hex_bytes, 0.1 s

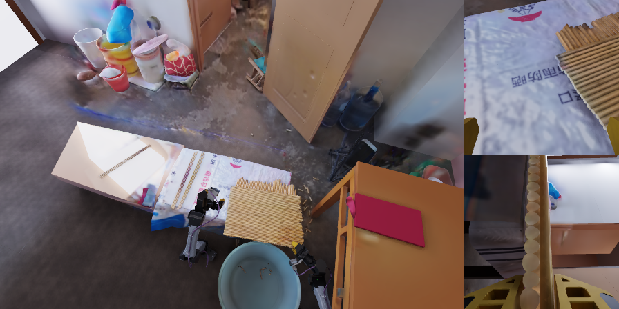R 366 1438 263, -67 0 74, 0 -100 0, 17. L -102 1347 539, 45 53 72, 84 2 -54, 93. Camera 1772, 0 85 53, 100 0 0

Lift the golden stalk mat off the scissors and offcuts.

807801800800800800FFF800800800800800800000
